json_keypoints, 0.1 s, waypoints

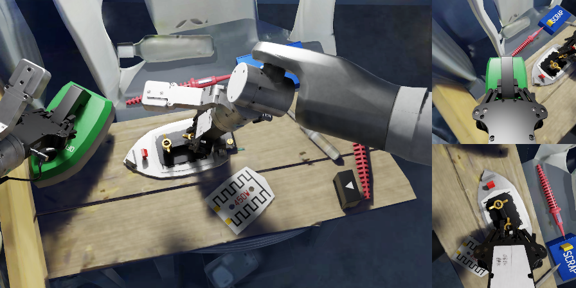R 487 27 112, 15 40 -90, 94 -35 1, 16. L 535 233 196, 54 -46 -71, -65 -76 0, 22. Camera 124 68 1119, 32 -7 -95, -22 -97 0
{"right": {"points": [468.3, -21.5, 220.8, 470.0, 32.7, 112.3, 503.4, 20.4, 112.5]}, "left": {"points": [470.2, 288.5, 281.2, 521.0, 217.5, 196.2, 548.1, 249.4, 196.1]}}

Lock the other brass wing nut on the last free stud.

{"right": {"points": [462.2, -20.3, 219.0, 475.1, 30.1, 110.4, 493.2, 21.5, 110.4]}, "left": {"points": [470.3, 288.2, 281.3, 528.1, 225.7, 196.2, 541.1, 240.9, 196.1]}}
